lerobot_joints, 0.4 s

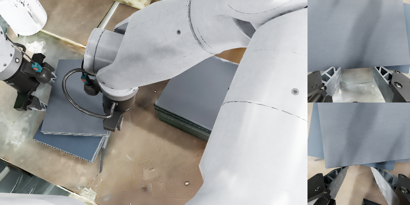R joints 7 -69 -38 -103 90 41 1, 322 22 20, 0 22 -98, 98 -17 -4, 55. L joints -14 -40 50 -99 -40 17 -40, 364 201 18, -2 -24 -97, -100 9 0, 57. Camera 19 -199 737, 42 18 -89, 8 -98 -16
{"right_j1.pos": 6.7, "right_j2.pos": -69.4, "right_j3.pos": -38.3, "right_j4.pos": -103.0, "right_j5.pos": 90.0, "right_j6.pos": 41.1, "right_j7.pos": 1.0, "right_grip.pos": 67, "left_j1.pos": -14.2, "left_j2.pos": -39.7, "left_j3.pos": 50.3, "left_j4.pos": -99.0, "left_j5.pos": -40.5, "left_j6.pos": 16.8, "left_j7.pos": -39.9, "left_grip.pos": 69}

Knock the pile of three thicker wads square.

{"right_j1.pos": 6.2, "right_j2.pos": -68.6, "right_j3.pos": -38.3, "right_j4.pos": -104.3, "right_j5.pos": 90.0, "right_j6.pos": 40.2, "right_j7.pos": -2.3, "right_grip.pos": 38, "left_j1.pos": -14.6, "left_j2.pos": -39.3, "left_j3.pos": 51.6, "left_j4.pos": -98.6, "left_j5.pos": -37.4, "left_j6.pos": 13.6, "left_j7.pos": -41.2, "left_grip.pos": 38}
